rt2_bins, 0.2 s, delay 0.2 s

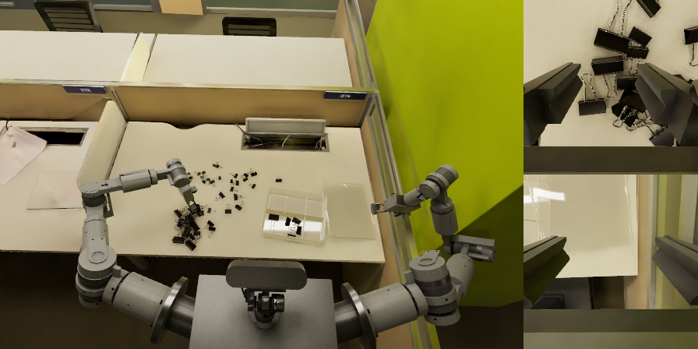R 402 -478 272, 24 3 -97, -4 -100 -4, 74. L 509 365 67, 0 -1 -100, -80 -60 0, 51. Camera -178 8 1437, 54 1 -84, 4 -100 1

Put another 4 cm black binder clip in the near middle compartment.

0 128 128 128 128 128 128 0 128 129 123 128 128 128 74
